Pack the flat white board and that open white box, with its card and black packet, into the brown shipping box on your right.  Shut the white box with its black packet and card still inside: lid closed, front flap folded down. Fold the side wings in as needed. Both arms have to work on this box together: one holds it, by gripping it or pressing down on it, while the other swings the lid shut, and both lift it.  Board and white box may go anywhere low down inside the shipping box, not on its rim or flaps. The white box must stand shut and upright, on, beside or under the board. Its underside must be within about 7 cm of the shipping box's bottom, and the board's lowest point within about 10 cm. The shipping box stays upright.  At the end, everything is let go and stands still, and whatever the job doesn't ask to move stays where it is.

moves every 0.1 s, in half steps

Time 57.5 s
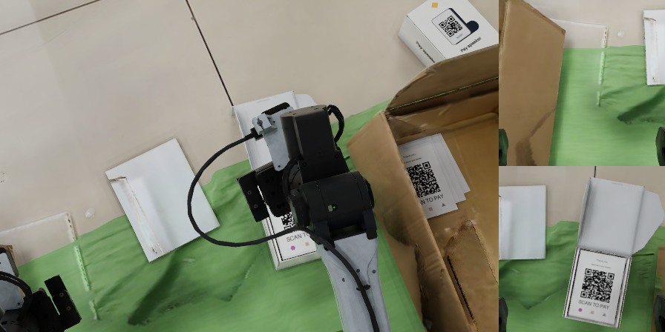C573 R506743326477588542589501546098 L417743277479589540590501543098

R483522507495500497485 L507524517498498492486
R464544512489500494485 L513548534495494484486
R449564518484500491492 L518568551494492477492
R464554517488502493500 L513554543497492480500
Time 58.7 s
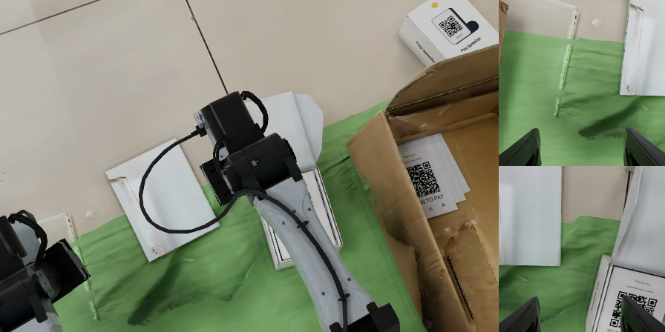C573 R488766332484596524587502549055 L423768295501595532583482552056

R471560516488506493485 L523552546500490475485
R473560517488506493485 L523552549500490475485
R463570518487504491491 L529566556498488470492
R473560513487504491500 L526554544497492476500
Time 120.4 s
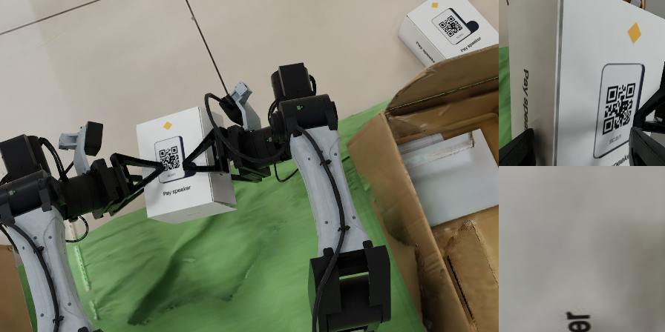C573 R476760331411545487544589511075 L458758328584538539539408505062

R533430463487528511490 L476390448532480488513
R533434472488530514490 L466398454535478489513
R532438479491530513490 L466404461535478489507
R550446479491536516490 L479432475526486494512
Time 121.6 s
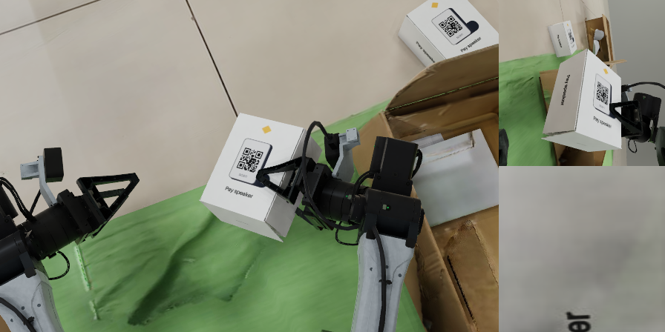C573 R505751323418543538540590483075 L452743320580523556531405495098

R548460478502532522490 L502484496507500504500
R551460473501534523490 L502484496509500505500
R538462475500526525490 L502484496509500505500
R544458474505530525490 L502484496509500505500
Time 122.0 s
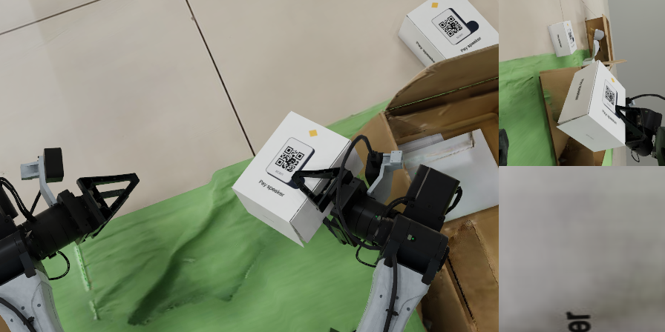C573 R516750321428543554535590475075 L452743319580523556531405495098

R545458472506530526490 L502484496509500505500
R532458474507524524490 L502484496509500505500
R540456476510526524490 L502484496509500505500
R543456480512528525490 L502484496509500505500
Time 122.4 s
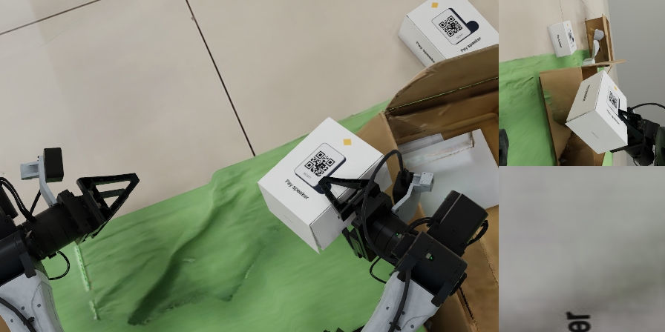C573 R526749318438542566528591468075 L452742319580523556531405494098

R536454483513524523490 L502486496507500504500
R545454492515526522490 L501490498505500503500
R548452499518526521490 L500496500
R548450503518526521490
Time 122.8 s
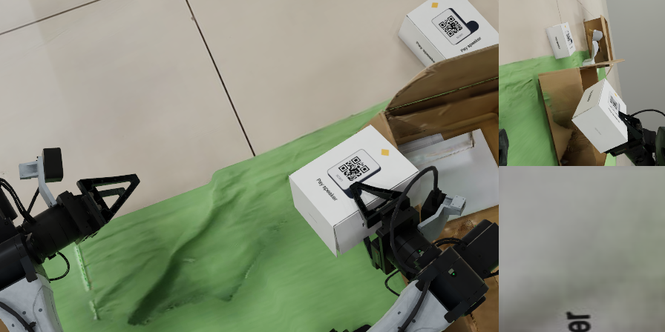C573 R537749316450541576519591463075 L452741319579522557533406492098

R560450512519522519490
R563450518520514518490
R567450523522512519490
R571454525523512517490
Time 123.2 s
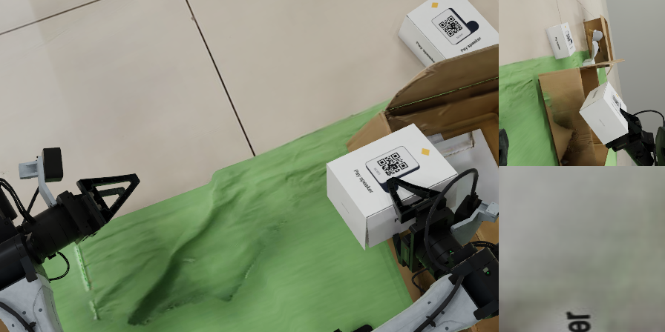C573 R550750318457541581513591461075 L452741319579522557533406491098

R569452528524512515490
R575450534525512513490
R555450528523510512490
R559452530522510514490
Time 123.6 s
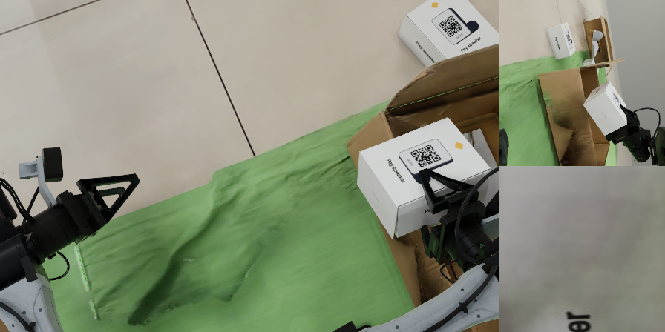C573 R561750321461540583510592461075 L452741319579522557533406491098

R564452532523512517490
R579452538523514517490
R566454533524512515490
R566458533522512514490
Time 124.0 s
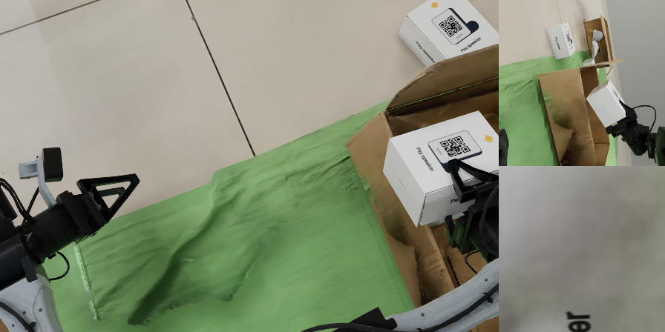C573 R572751325466539586505592461075 L452741319579522557533406491098

R568460534522512514490
R574464535523512512490
R575482538524512511490
R569496540522510510490
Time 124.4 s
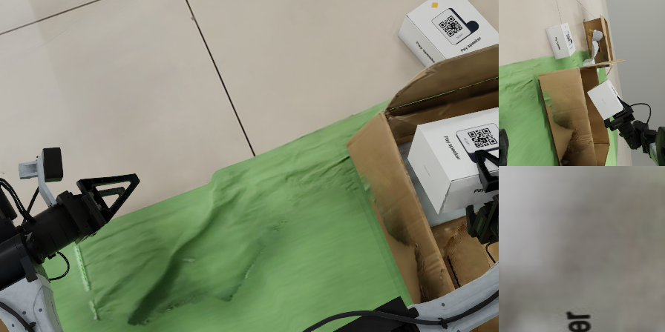C573 R583754330472537589501592461075 L452741319579522557533406491098

R553494533521506507490
R535516528518498505490
R522534526515492501490
R514538524513490500490
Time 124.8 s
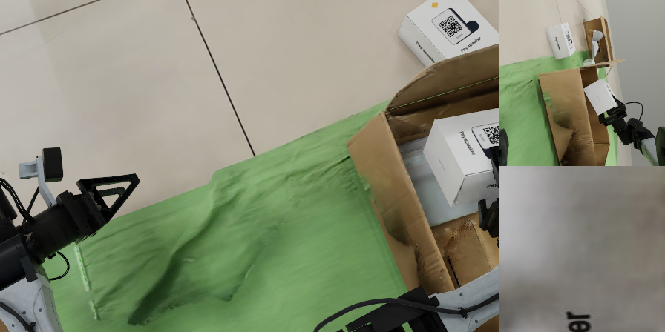C573 R589761333474536590499593462075 L452741319579522557533406491098

R506550523514488499490
R495552522515486494490
R490558522514486491490
R492540519513488493490
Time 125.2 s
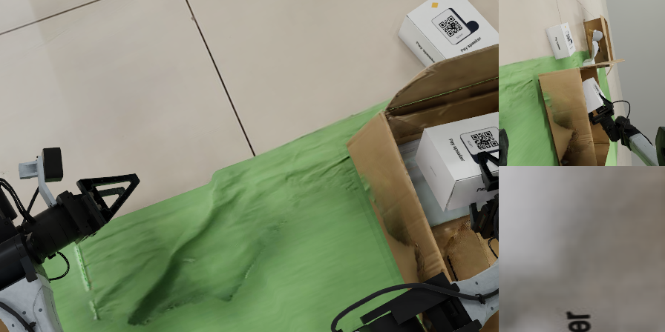C573 R589774335471537588501592461075 L452741319579522557533406491098

R497542519514490491490
R497546519512490491490
R494554519512488491490
R495538518510490494490
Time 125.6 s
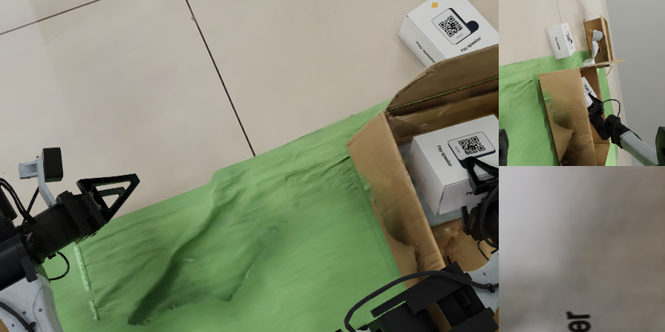C573 R587785336469539587506592461075 L452741319579522557533406491098

R497530514512492495490
R501520512514496496490
R501520512514496499490
R499516511512496502490
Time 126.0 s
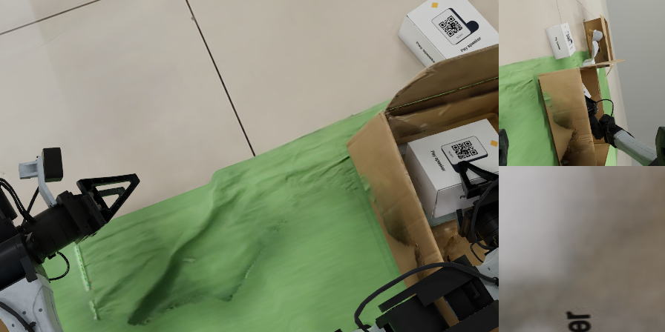C573 R587792337469540586510592461075 L452741319579522557533406491098

R499510511512496504490
R498504508512496502490
R498502508512496504490
R496504507512496504490
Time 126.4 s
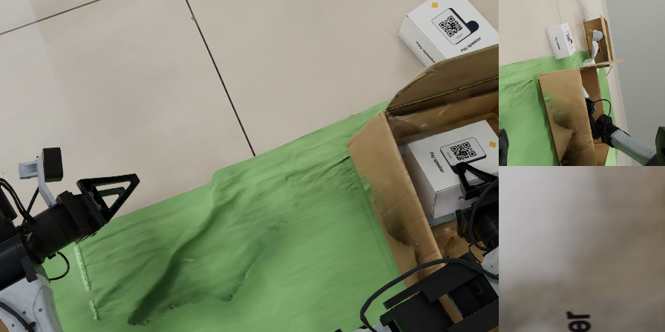C573 R588794337469539587511592462075 L452741319579522557533406491098

R494510506511496506490
R495516504508496507490
R495518504506498506490
R496518503504498505490
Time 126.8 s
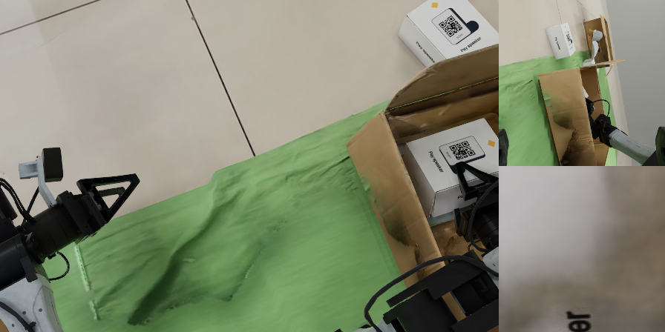C573 R587795338468536588510593466075 L452741319579522557533406491098

R497516501
R499514502
R499514502
R500514500
R498514499
R497514501
R497514501
R498514499
R498514499
R498514499
R498514499
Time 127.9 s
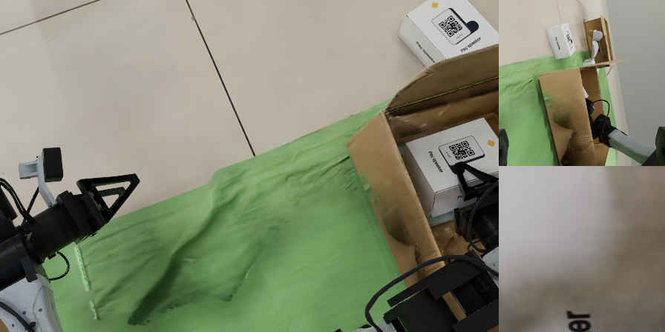C573 R587795338468535588511594467075 L452741319579522557533406491098

R498514499
R498514499
R500512500
R501510498
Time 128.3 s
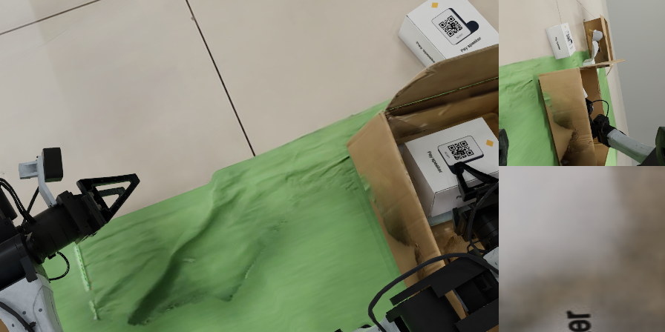C573 R587795338466533588509594468075 L452741319579522557533406491098

R501510498
R501510498
R501510498
R501510498
R501510498
R501510498
R501510498
R501508498
R501508498
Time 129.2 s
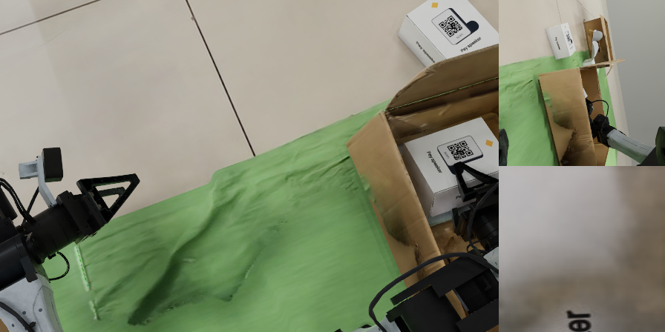C573 R587795338466532588509595469075 L452741319579522557533406491098

R501506498
R501506498
R501506498493502501518
R501504498491502500518
R505510487480502496522
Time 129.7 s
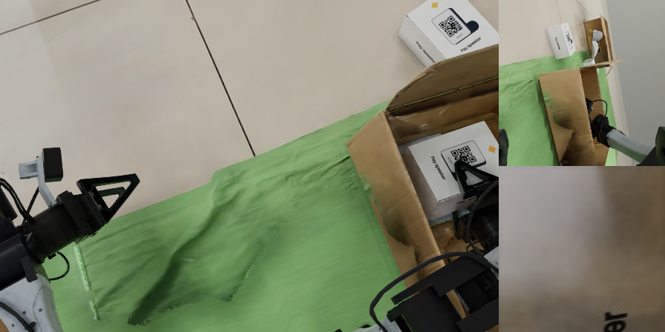C573 R588798338469538587511593464092 L452741319579522557533406491098

R503504477475500496507
R507498463472498496500
R511504449468500496500
R508502439473500499500
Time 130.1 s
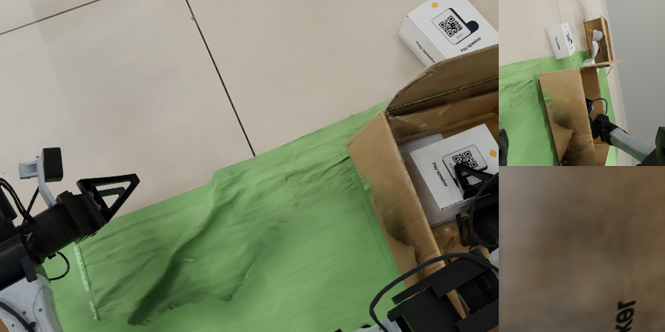C573 R589799336469547583517588457097 L452741319579522557533406491098

R511500429478502504500
R505456441483504507500
R499412461487502507500
R491368479493500508500
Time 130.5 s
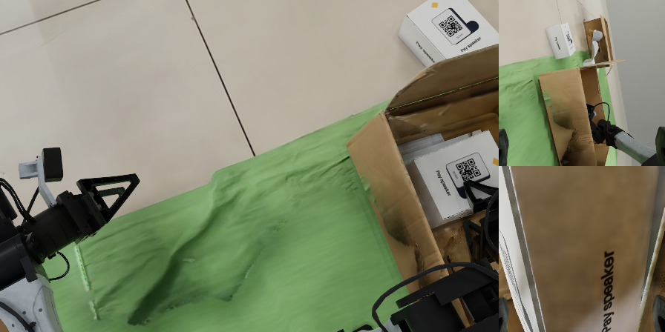C573 R592797327471556578518583447097 L452741319579522557533406491098

R489330492
R483318493503500506500
R473322490501502512500
R467328489500502516500
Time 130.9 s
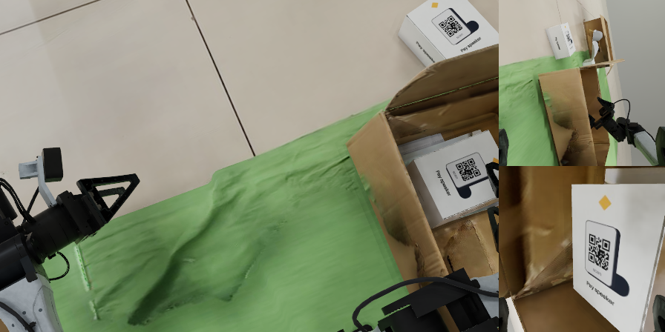C573 R595774328473557578522582448097 L452741319579522557533406491098

R464330487499502518500
R462374486500502516500
R460420485499502518500
R460462485498502520500
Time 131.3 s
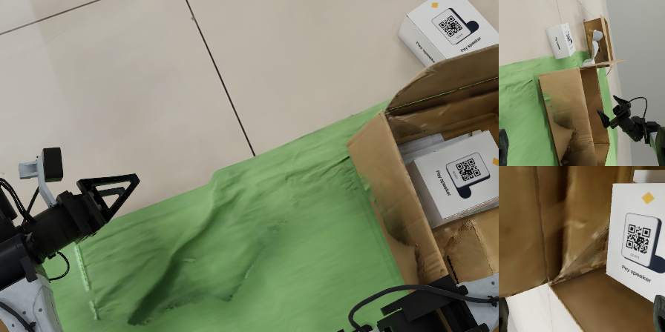C573 R595760328472557577521582447097 L452741319579522557533406491098

R467468489500502516500
R475468491503502511500
R479466493504502509500
R481466494504502509500
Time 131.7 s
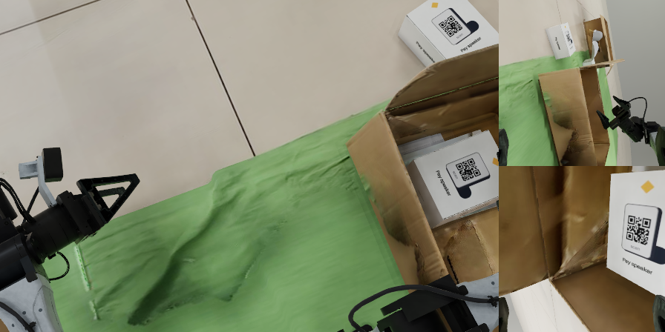C573 R593760327471557577519582446097 L452741319579522557533406491098

R480466496504502509500
R481466497505502507500
R481466497505502507500
R482466495505504507500
R482466495505504507500
R482466495505504507500
R482466495505502507500
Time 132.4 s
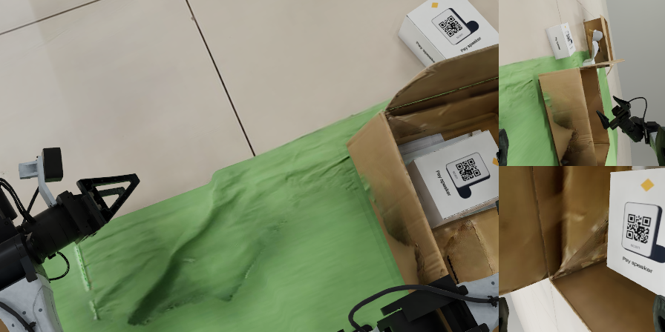C573 R593760327470557576519582446097 L452741319579522557533406491098

R482466495505502507500
R483466498506502506500
R486466497506502506500
R486466497507502504500
R488466498507502504500
R488466498505502503500
R488466498505502503500
R488466498507502504500
R488466498507502504500
R488466498507502504500
R488466498507502504500
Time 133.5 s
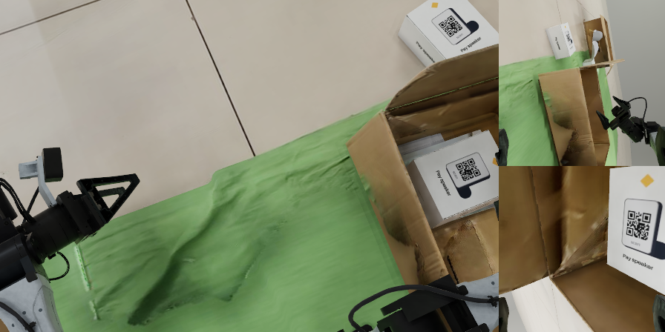C573 R593760327469557576518582446097 L452741319579522557533406491098

R488466498505502503500
R489468499505502503500
R491472500506502501500
R493478501505502503500
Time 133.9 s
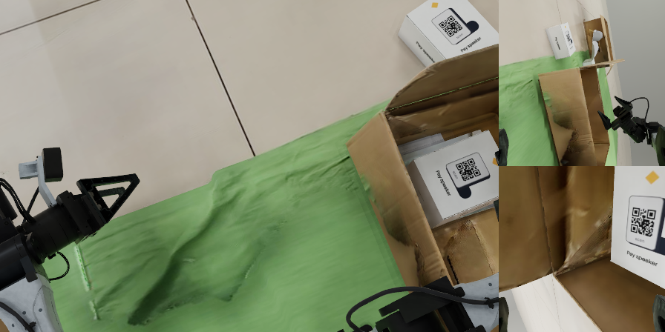C573 R592758327470557576518582446097 L452741319579522557533406491098

R493482501505502503500
R493484501504502505500
R493484501505502503500
R494484499
R494484499
R496486500
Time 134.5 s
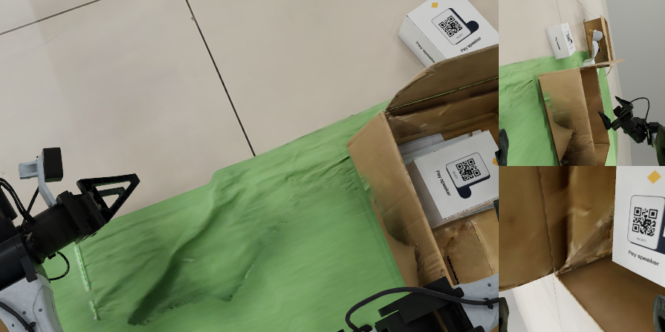C573 R592758327470556577518583446097 L452741319579522557533406491098

done
